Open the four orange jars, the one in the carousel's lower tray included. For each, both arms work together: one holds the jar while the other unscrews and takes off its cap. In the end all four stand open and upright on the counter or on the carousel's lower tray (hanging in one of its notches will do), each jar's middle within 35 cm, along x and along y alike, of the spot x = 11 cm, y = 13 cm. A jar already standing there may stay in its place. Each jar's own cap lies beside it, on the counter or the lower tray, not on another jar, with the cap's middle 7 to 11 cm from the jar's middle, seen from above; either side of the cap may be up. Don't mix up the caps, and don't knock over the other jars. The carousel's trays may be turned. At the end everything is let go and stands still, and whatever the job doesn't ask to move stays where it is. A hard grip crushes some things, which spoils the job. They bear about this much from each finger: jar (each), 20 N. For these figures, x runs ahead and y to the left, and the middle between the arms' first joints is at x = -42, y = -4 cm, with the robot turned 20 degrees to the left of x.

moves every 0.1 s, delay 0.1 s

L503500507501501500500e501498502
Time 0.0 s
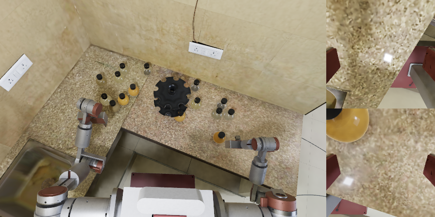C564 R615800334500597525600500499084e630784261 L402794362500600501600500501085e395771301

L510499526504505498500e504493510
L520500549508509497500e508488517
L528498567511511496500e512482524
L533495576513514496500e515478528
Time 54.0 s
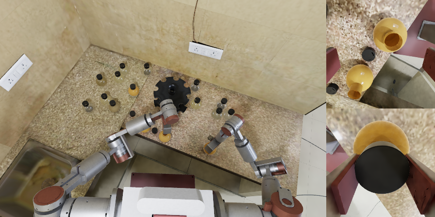C564 R582802332500600500575500566040e636770291 L507785358501600500514500401084e441741323

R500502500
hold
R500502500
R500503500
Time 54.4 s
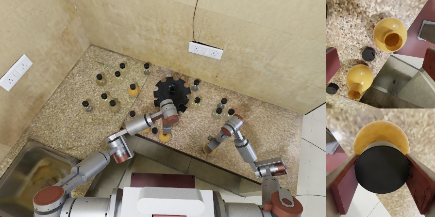C564 R582803332500600500575500566040e637770291 L507785358501600500514500401084e441741323

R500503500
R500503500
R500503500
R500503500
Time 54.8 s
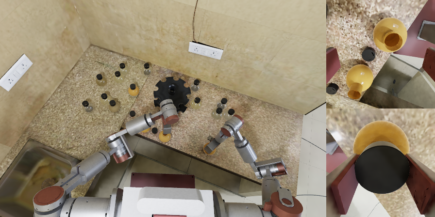C564 R582804332500600500575500566040e637771290 L507785358501600500514500401084e441741323

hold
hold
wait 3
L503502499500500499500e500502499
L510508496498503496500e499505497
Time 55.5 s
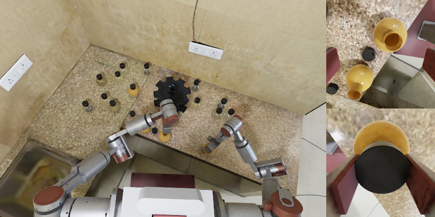C564 R582804332500600500575500566040e637771290 L507786358501600500514500401084e441742323

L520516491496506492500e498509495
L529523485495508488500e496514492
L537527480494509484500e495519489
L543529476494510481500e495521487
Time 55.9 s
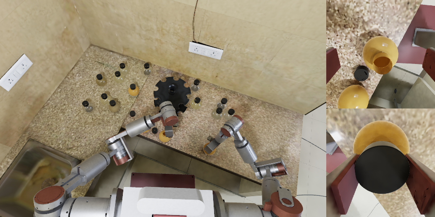C564 R582804332500600500575500566040e637771290 L519794352517598492501491400084e440747320

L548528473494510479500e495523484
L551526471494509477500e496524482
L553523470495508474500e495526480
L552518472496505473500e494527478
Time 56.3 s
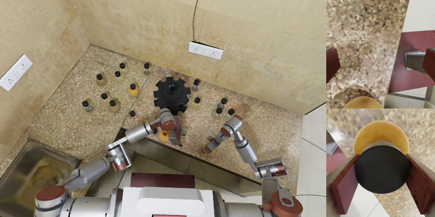C564 R582804332500600500575500566040e637771290 L541804340548585479482486403084e438757313

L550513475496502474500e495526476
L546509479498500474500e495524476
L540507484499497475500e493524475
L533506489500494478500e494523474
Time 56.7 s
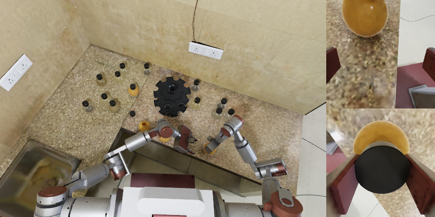C564 R582804332500600500575500566040e637771290 L560808331576560476476492403084e435767303

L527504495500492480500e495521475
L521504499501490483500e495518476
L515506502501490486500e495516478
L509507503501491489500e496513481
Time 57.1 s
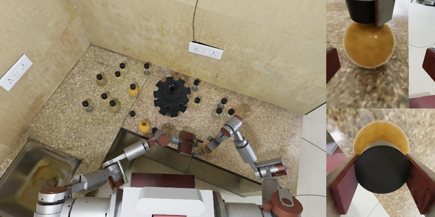C564 R582804332500600500575500566040e637771290 L570810330591538488487498401084e433775293

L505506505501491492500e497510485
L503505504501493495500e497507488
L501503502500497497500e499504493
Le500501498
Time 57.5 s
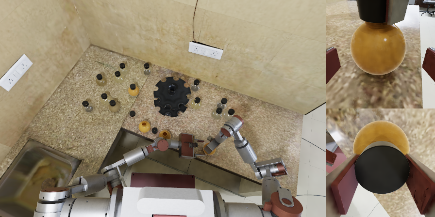C564 R582804332500600500575500566040e637771290 L571812332595530497497500400084e431778288

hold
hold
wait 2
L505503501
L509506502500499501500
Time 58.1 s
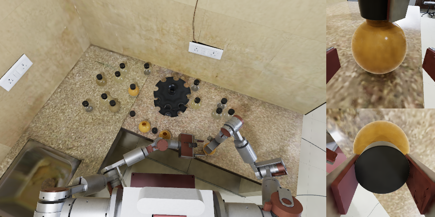C564 R582804332500600500575500566040e637771290 L571813332595531497497500400084e432778288

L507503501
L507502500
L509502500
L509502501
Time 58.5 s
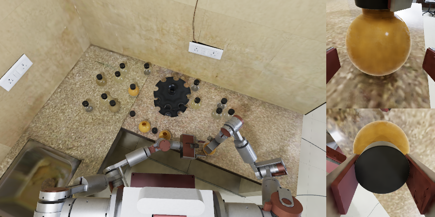C564 R582804332500600500575500566040e637771290 L575815332595531498498500400084e435777288

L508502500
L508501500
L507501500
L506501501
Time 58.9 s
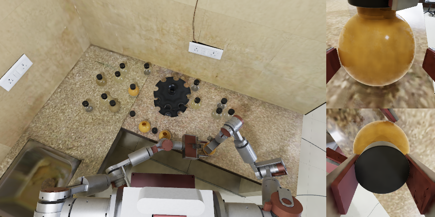C564 R582804332500600500575500566040e637771290 L578816332595531498498500400084e439775289

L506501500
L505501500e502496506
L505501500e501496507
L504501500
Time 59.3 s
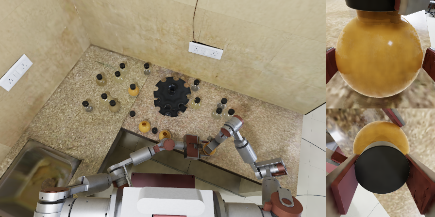C564 R582804332500600500575500566040e637771290 L580816332595531498498500400084e441774290

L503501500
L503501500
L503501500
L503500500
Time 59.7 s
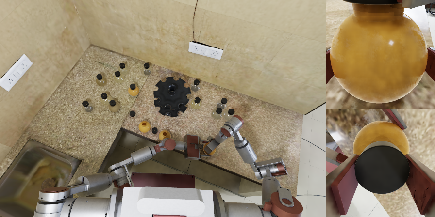C564 R582804332500600500575500566040e637771290 L581817332595531498498500400084e442773290

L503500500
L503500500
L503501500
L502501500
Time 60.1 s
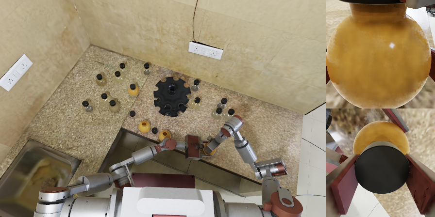C564 R582804332500600500575500566040e637771290 L582817332595531498498500400084e443773290

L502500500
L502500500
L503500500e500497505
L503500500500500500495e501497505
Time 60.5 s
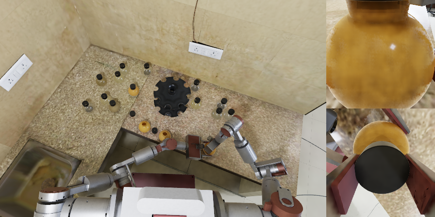C564 R582804332500600500575500566040e637771290 L583817332595531498498499400084e444772291

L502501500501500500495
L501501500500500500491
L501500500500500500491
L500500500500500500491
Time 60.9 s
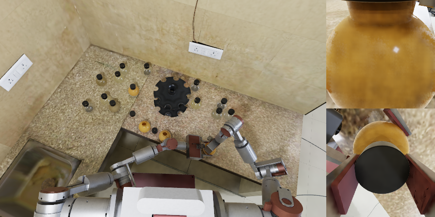C564 R582804332500600500575500566040e637771290 L584817332595531499498500400080e445771291

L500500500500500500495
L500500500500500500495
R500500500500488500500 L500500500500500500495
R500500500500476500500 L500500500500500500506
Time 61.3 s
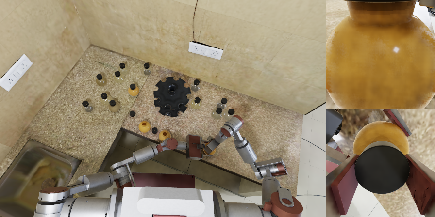C564 R582805332500600500570500571040e638770291 L584817332595531499499500400080e445771292

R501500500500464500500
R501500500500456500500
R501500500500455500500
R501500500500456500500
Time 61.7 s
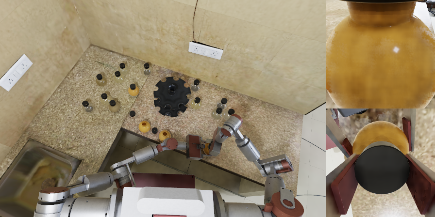C564 R582805332500600500516500599040e644765294 L584817332595531499498500400080e445771292

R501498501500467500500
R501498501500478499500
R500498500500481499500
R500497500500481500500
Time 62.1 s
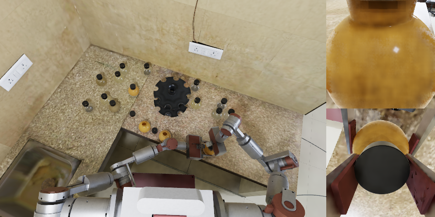C564 R582804332501600500475500597040e648760297 L584817332595531498498500400080e445771292

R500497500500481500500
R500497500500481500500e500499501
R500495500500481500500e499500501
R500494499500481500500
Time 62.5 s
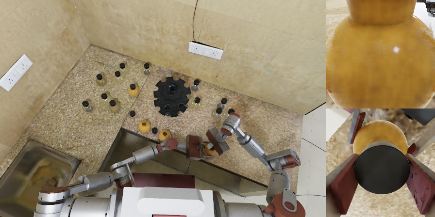C564 R582803332500600500448500585040e649758298 L584817332595531498498500400080e445771292

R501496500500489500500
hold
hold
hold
